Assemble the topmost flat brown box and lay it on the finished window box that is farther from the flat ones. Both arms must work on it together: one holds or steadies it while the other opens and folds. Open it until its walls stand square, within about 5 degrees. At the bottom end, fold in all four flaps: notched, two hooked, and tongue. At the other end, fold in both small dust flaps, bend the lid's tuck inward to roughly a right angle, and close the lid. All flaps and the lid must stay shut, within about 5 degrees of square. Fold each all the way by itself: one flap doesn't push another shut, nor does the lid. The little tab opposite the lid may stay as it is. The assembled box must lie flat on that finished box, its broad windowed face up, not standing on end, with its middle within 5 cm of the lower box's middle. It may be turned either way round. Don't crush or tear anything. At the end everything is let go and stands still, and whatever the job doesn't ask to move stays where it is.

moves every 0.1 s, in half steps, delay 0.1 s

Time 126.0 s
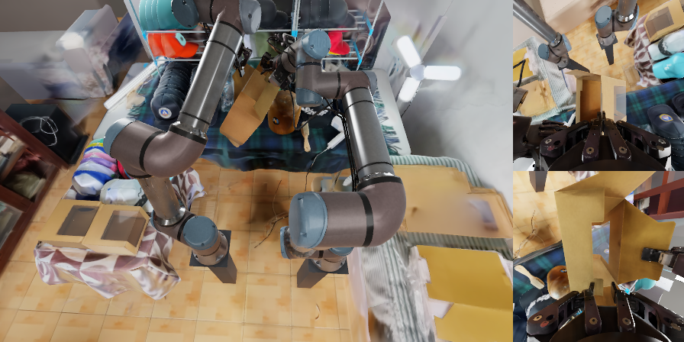C558 R507651458458572556429436529037 L484642447521598493410522538003

R487512505
R489512505
R489510505
R491510504
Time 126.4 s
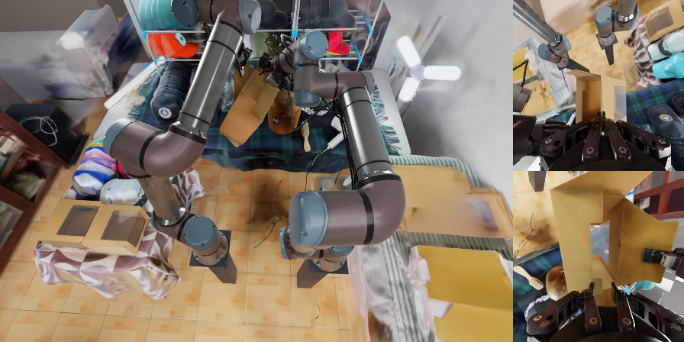C558 R505652459458572556429436529037 L484642447521598493410522538003

R493510504
R493510504
R493510504
R493508504
